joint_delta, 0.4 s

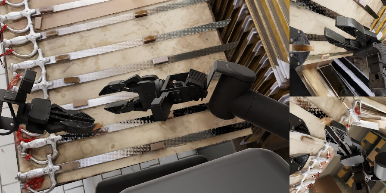R joints -17 -35 51 -101 11 -13 33, 349 101 86, 12 92 -37, 81 12 57, 40. L joints -19 61 -41 -100 40 26 -74, 287 158 78, -30 -86 -42, -83 1 56, 15. Camera 151 32 802, 24 -5 -97, -21 -98 0

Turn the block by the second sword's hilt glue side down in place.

R507438483563595278381501 L491439537521594673514485
